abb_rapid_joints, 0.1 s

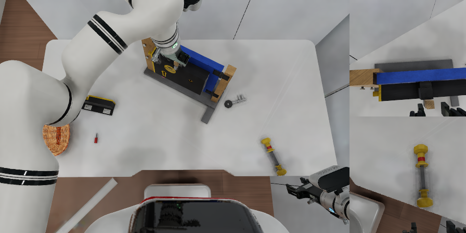R joints 0 33 -171 -113 -45 9 114, 105 -410 86, 24 9 -97, 36 -93 0, 51. L joints -99 -92 120 39 103 87 164, 467 6 303, 22 -14 -97, -49 -87 1, 32. Camera 147 19 872, 25 -1 -97, -2 -100 1
T_ROB_R: MoveAbsJ [-0.5,33.5,-171.1,-112.8,-44.8,8.9,114.4], vmax, fine, tool0;
T_ROB_R: g_MoveTo 51.1;
T_ROB_L: MoveAbsJ [-98.7,-92.4,119.9,39.0,103.0,87.5,164.3], vmax, fine, tool0;
T_ROB_L: g_MoveTo 31.8;

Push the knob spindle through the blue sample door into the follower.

T_ROB_R: MoveAbsJ [0.0,33.7,-171.1,-112.5,-44.6,8.7,114.4], vmax, fine, tool0;
T_ROB_R: g_MoveTo 51.6;
T_ROB_L: g_MoveTo 32.4;
